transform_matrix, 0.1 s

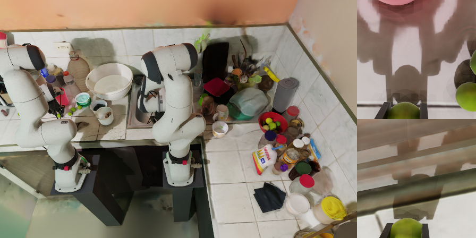R 255 -200 26, -16 4 -99, -20 -98 0, 29. L 401 508 23, 0 0 -100, 0 -100 0, 31. Camera -599 -267 1189, 62 -3 -78, -5 -100 0
right matrix: 0.966 -0.203 -0.162 0.255 -0.200 -0.979 0.036 -0.200 -0.166 -0.002 -0.986 0.026; gripper: 0.029
left matrix: 1.000 0.005 -0.002 0.401 0.005 -1.000 -0.005 0.508 -0.002 0.005 -1.000 0.023; gripper: 0.031

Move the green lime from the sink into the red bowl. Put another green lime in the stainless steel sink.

right matrix: 0.966 -0.206 -0.158 0.265 -0.203 -0.979 0.033 -0.237 -0.161 0.000 -0.987 0.070; gripper: 0.000
left matrix: 1.000 0.003 -0.008 0.395 0.003 -1.000 -0.002 0.489 -0.008 0.002 -1.000 0.077; gripper: 0.000
